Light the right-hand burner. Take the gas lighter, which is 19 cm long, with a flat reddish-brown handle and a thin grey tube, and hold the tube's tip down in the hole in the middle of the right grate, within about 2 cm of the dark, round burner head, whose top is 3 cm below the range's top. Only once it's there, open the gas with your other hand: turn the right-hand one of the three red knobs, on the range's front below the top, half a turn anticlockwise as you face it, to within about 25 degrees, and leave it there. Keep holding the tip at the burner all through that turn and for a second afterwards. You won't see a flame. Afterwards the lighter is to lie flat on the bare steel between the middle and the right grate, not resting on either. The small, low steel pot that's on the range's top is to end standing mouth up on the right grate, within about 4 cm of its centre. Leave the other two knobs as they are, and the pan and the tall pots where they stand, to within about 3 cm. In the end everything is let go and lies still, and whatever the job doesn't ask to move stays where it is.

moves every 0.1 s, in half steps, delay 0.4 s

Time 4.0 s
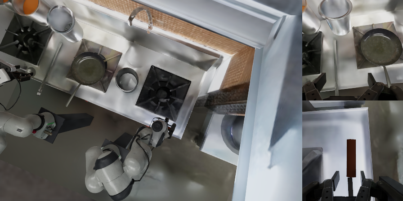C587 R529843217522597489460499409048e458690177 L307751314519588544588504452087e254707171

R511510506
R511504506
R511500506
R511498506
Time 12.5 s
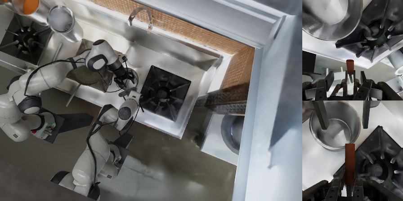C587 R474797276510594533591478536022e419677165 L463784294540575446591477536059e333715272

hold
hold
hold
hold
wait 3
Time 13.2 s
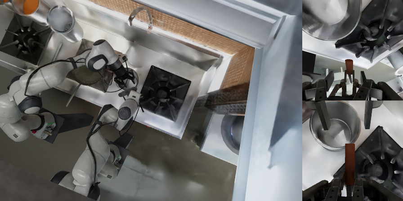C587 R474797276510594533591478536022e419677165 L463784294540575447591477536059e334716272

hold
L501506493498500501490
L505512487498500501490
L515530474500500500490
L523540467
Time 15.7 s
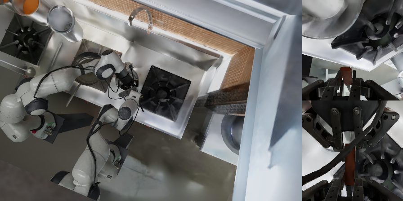C587 R474797276510594533591478536023e419677165 L471796284538575446591478535023e339721270

L498504501
L498504501
L498504501
L498504501
L496504502
L496504502
L497504503
L497504503
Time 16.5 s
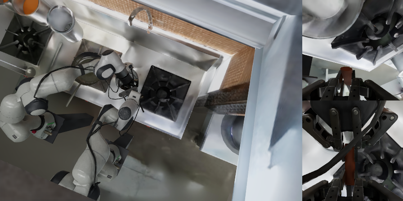C587 R474797276510594533591478536022e419677165 L471797284539575446591478535023e339721270

L497502503
L497502503
L497502503
L497502503
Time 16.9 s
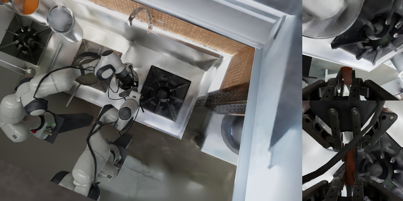C587 R474797276510594533591478536022e419677165 L471797284539575447591478536023e339721270

L497502503
L497502503
L497502503
L497502503
L499502503
L499502503
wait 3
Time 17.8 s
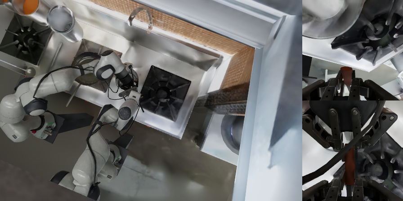C587 R474797276510594533591478536022e419677165 L471797284539575447591478536023e339720270

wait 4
R502498499500500500532
R502498499500500500532
R502498499500500500532
R503500497500500500524
R510506492498502501512 L498494496
R513510490 L499492498
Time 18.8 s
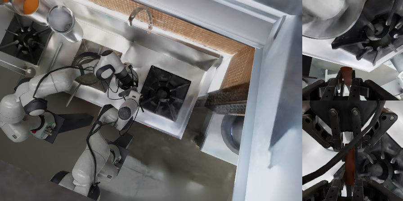C587 R473797276510594533591478536026e419677165 L470797284539575447591478536023e338720270

R512512488 L499490498
R512512488 L499492498
R512512488 L499492498
R512512488 L499490498
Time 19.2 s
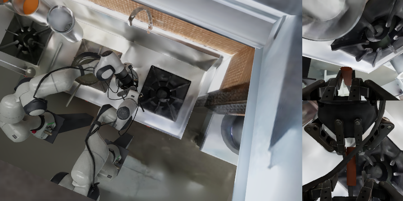C587 R472795277510594534590477537054e418677164 L471798284540575448590478537023e338720270

R512512488 L499492498
R513512490 L499492498
R510502487 L499492498
R506494489 L499492498
R500476480498502501500 L499492498
R497460473499504503500 L499492498
R492446456494512511500 L500494500
R488440440492518516500 L500496500
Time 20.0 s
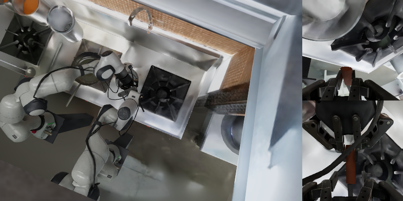C587 R473796276509594533591478537054e418677164 L470798284540575448590478537023e338720270

R483448427484530530500 L503498501502502499490
R480458422483540542500 L505498502506502498490
R478482416476552556500 L513498505514504496490
R482502414470560562500 L520498507521504493490
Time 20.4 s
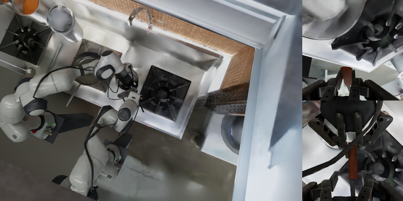C587 R471791271506595530592484534054e416677159 L470797284539575447591478536023e338720270

R487520417466564568500 L532498508533506491490
R493530421465566571500 L537496511541506489490
R500538426463568572500 L542494513549508488490
R507546430459568573500 L546492516555510486490
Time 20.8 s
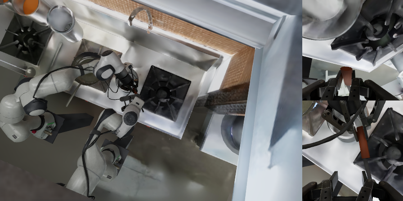C587 R467787259489597521598507517054e414678152 L471797284539576448591476534023e339720269

R513552432460568575500 L544492516557510485490
R515556433458568576500 L542492517558510484490
R519562431458566576500 L538494519558512484490
R521564431458566576500 L534496518557512485490
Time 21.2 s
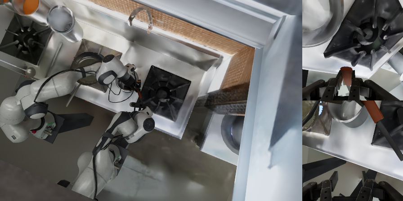C587 R461790242454588513585548478054e419678155 L478796286543583465590463523023e341719264

R523566432457564579500 L534496518557512485490
R526570433457564579500 L534496518557512487490
R531574435456562581500 L534498518559512486490
R533578434457562583500 L536498518558512484490
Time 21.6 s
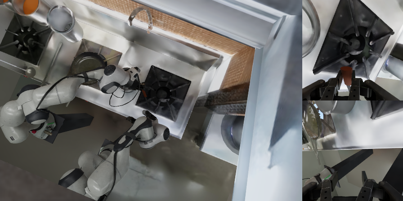C587 R460796230428567519548568445054e430679166 L487795288549586487587451505023e344718258

R537584437457560583500 L539502516556510483490
R541590437457558585500 L542506517556510483490
R544596440458556587500 L546510517556508483490
R546600444460552591500 L550512516555508481490
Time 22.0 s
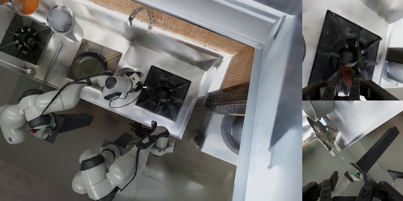C587 R461803220416542533505568427054e445684177 L493794291554584506584447486023e346719252

R547608448461550592500 L551514513553510482490
R548614449462548596500 L553512513551510481490
R545620457465546597500 L550512511545510483490
R543626463470544599500 L550510510539508484490
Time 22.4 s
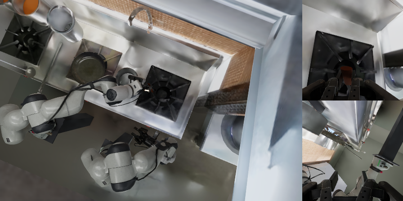C587 R465812212418514555456545422054e467700185 L498794294561575526578448465023e349721245

R542630470473542600500 L544512506531506485490
R539634475474540600500 L538510504523506488490
R537638480475540601500 L530510500515504489490
R535638485477540601500 L524506501510504492490
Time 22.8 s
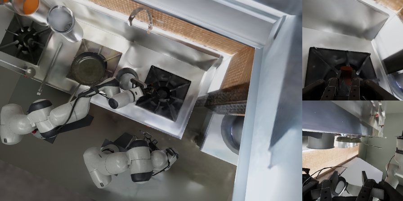C587 R472825205435492575424504435054e486724183 L503796296567563540573454450023e354728239

R533638491480540602500 L518502501505502491490
R528638495481540601500 L514498503503502492490
R523638499484542602500 L512496502503500492490
R520640500484544602500 L512496502504500494490
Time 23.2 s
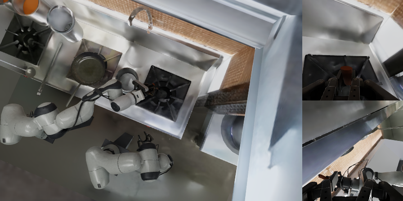C587 R479843203463478590420458457054e496749174 L507798296570557544571458443023e357735235

R509638501484544598500 L511498500502500495490
R501634502485544593500e491550437 L511500500502502495490
R491614504486540582500e492530440 L510502498502500495490
R486594504489538572500 L509502501502500495490
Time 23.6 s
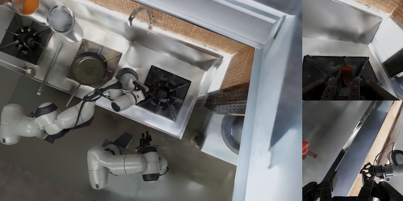C587 R486862203496478598443420480054e497766165 L508798296570556545570458442023e357736235

R484566502492530558500 L509502501502500495490
R479550502493522546500 L509502501502500495490
R478532505496512532500 L511500500502500495490
R478522505498508522500e499498481 L511500500501500493490
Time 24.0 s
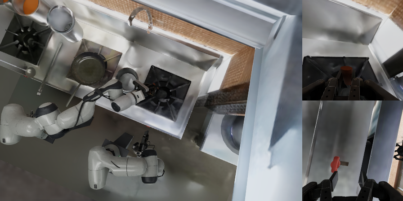C587 R489882203526492596481402497054e496775158 L508798296570555545570458442023e357736235

R479516507499504518500e499498481 L510500498
R480514504500504515500 L508500499
R480510504499504513500 L506500500
R480508504499504513500 L506500500
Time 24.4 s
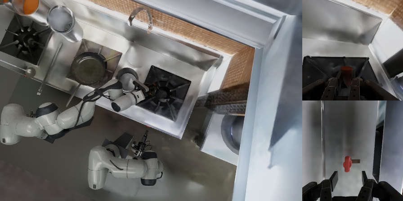C587 R489887202534498594494400500054e496775155 L508798297570555545570458442023e357736235

R479508507499502513500 L506498500
R479508507499502513500 L506498498
R479508507499502513500 L506498498
R479508507499502513500 L506500498
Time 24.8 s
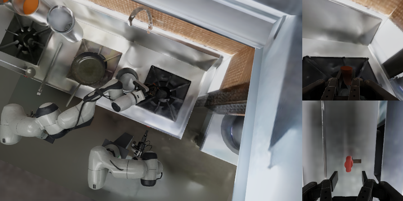C587 R490888202535498594494400500054e496775154 L508798297571554545570457442023e357737235

R479508507499502513500 L506500500
R483504505500502511500 L506500500
R488500503500502506500 L506500500
R496498500 L506500500
L506500500
L504500500
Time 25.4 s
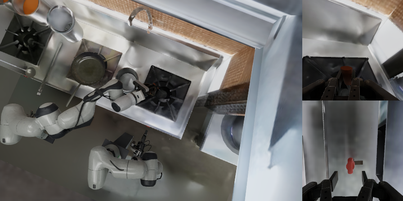C587 R488889203535500593498400501054e496775154 L508798296571554545570457442023e357737235

hold
hold
hold
hold
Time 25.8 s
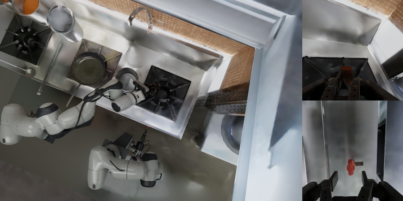C587 R487889203536500593499400501054e496775153 L509798296572553545569456442023e358737235

hold
hold
hold
hold
hold
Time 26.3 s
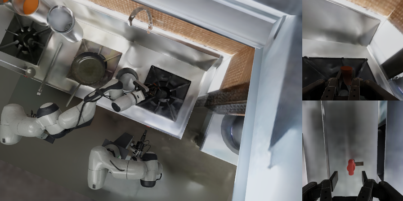C587 R487889203536501593500400501054e496775153 L509798296572553545569456442023e358738235

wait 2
R502500510500500500492 L499510498
R506500519500500500492 L501520497
R515502541500500500492 L504542498
R522502554 L504558498
R522504547e503490507 L506552500
R523506540e503492507 L508548499
R521508530 L509540501
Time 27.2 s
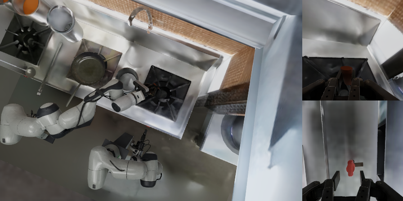C587 R487889205536500593500400501046e496775153 L509799296572553545569456442023e358739235

R522508521498506501500 L509532501
R520508516498506501500 L508526503
R516510513498506501500 L506522504
R515510509498506501500 L504518505
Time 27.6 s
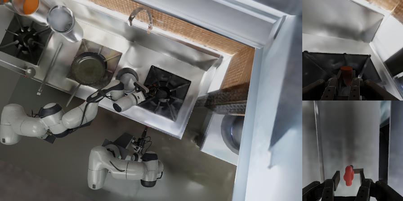C587 R489888213534500594499400500046e496773155 L509809296572553545569457442023e359744235

R515510509498506501500 L504518505
R514510507496506502500 L504516505
R513512505496506502500 L504514505
R512510504e498502496 L503514507
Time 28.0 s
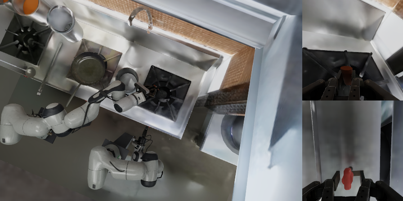C587 R491888215534499594499400499046e496772155 L509812295572553545569457441023e360748236

R509510501e498502496 L503508507
R511508500 L503504507
R510506498 L503500507
R508506499 L501498508
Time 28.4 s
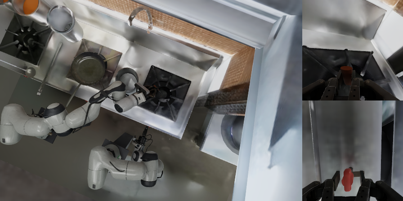C587 R491888217534500594500400500046e496772155 L510815295572553545569457441023e360750236

R506506500 L501498508
R506506500 L501500508
R506506500 L501500508
R504504500 L501500508
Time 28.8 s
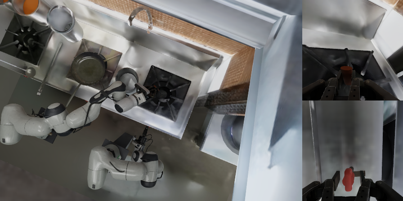C587 R492888217535500594500400500046e496772154 L510816295572553545569458441023e360751236

R502504499 L501500508
L501500508
L501500508
L500500506
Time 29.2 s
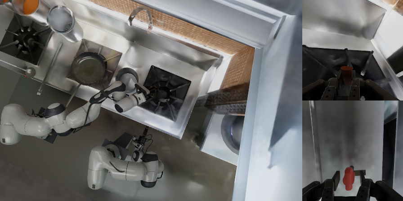C587 R492889217536501593500400501046e496772154 L510816295572553545568458441023e360751236

L500500504
hold
hold
R498502501500498500460
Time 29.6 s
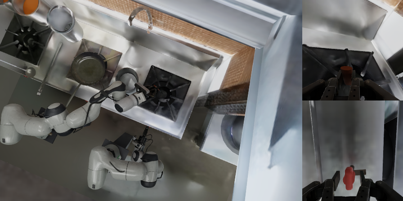C587 R492889216536501593500400501046e496772154 L510816295572553545569456443023e360751236

R498502501500498500460
R498502501500498500460
R498502501500498500470
R498500501500498500476
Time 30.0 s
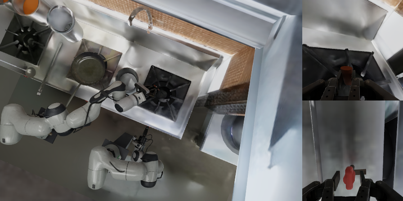C587 R493889216537501593500400501046e496772154 L510816296572553545569455443023e360751236

R498500501500498500476
R498500501500498500476
hold
hold
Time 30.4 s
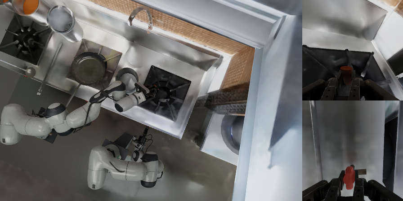C587 R493889216537501593500400501024e496772154 L510816296572553545569456442023e360751236

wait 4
R498500501493498477490
R498500501483498455490
R498500501467498416490
R498502501457498388490
R498502501449500367490
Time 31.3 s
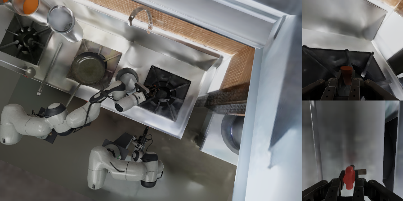C587 R493889216537501593499400501024e496772155 L510816296572553545569456442023e360751236

R498502501444500356490e499512513
R498502501444502350490e498514510
R498502501442504346490
R498502501443504344490
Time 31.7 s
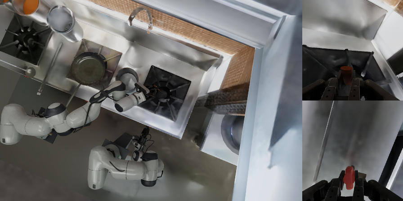C587 R493889216535501594454413519024e497772156 L510816296572553545569456442023e360751236

R498504501442504340490
R500504500441502338490
R500504500440502336490e496524517
R500504500440502335490e496522512
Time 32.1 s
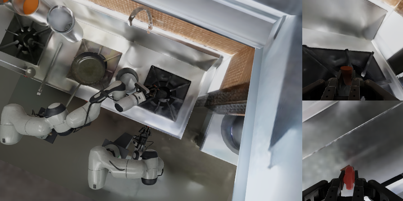C587 R492889217535502594410473535024e497772159 L510816296572553545569456442023e360751236

R500504500441502332490
R502504499442502336490
R502504499444500341490
R502504499454500365490
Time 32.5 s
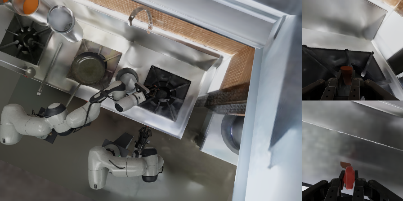C587 R492889217536503593418549530024e497773163 L510816296572553545569456442023e360751236

R502502499465500389490e496520502
R502502499479500429490e496518491
R504502498491502458490
R504502498499502477490
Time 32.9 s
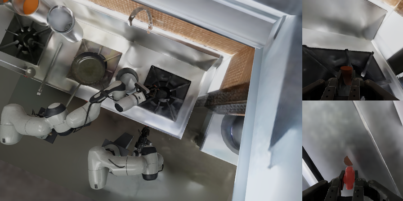C587 R492889217537503593474596508024e496774165 L510816296572553545569456442023e360751236

R504502498502502484490
R504502498504502488528
R504502498504502490528
R504502498504502490528
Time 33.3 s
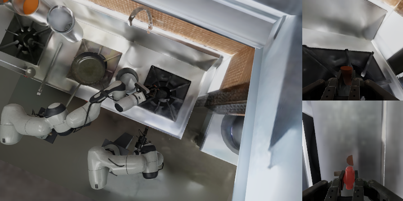C587 R492889217536503593499600498024e496774167 L510816296572553545569456442023e360751236

R502502499502502490520
R499502498502504490509
R497502499503504492500
R497502499503504492500
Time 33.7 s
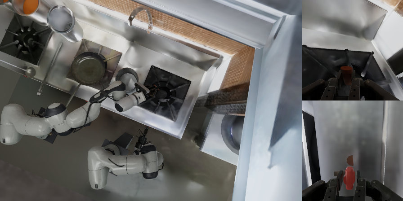C587 R493889217536502593500600497044e496774167 L510816296572553545569456442023e360751236

R497502499503504492500
R497502499503504492500
R497502499503504492500
R497502497503504492500
R498502496504502494500
R492502482
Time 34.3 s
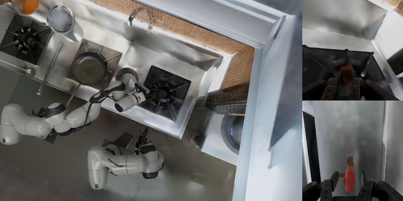C587 R493889217536502593501600497052e496774167 L510816296572553545569456442023e360751236

R488500470
R481498456
R478496448
R478496448e497510456
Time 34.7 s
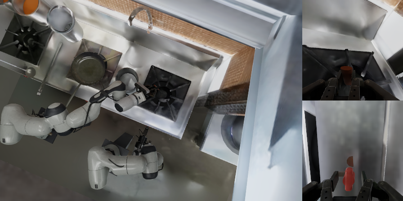C587 R493890217538501593503600498052e496775165 L510816296572553545569456442023e360751236

R480496456e497508456
R485496465
R487500469
R485500474
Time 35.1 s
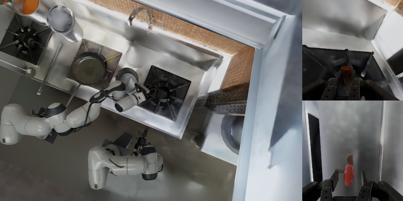C587 R490890211538501593503600498052e496777162 L510816296572553545569456442023e360751236

R484500478
R483498479e497502471
R484498478e497502467
R488498481
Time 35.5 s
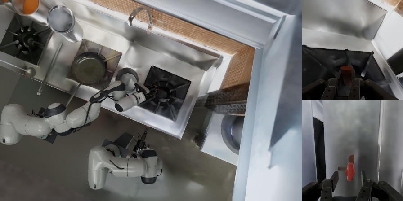C587 R489889206539500592503600498052e496777157 L510816296572553545569456442023e360751236

R492502486
R492504492
R490504498
R489504500
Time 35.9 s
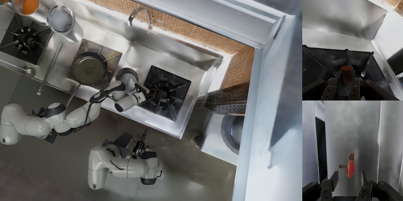C587 R488889205538500592504600499052e495778156 L510816296572553545569456442023e360751236

R489504500
R489504500
R489504500
R493504499
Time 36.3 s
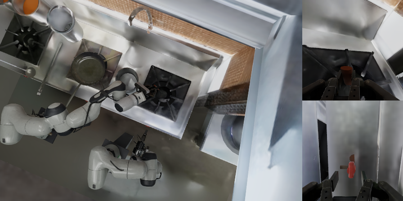C587 R488889203539499592504600499052e495778153 L510816296572553545569456442023e360751236

R495502498
hold
hold
hold
hold
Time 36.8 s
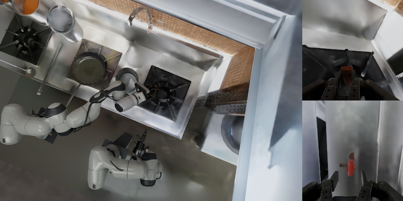C587 R487889204537499593504600499052e495778153 L510816296572553545569456442023e360751236

hold
hold
hold
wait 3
R500492500498500501508 L498492501
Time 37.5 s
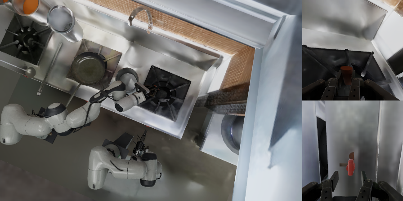C587 R487889203537499593504600499052e495778153 L510816296572553545569456442023e360751236

R502484499498498501508 L496484502
R501464497495496504508 L493462503496500502490
R503446497492492506500 L486444504
R507414495489490509500e518376518 L475420508492498506490
R507390497484486513500e519338531 L463406511490498508490
R507360501479484517500 L444402512481496512490
R506340504477482523500 L429406512476496514490
